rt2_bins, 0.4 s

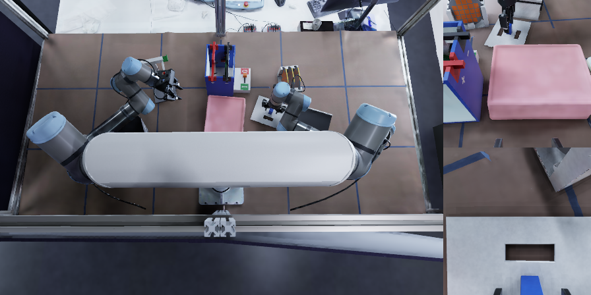R 423 -312 49, 0 0 -100, -36 -93 0, 63. L 434 205 302, -6 -57 -82, -99 11 0, 52. Camera -141 -15 1607, 21 1 -98, -1 -100 -1

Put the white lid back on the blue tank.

0 129 128 125 128 128 128 74 128 128 128 128 128 128 104
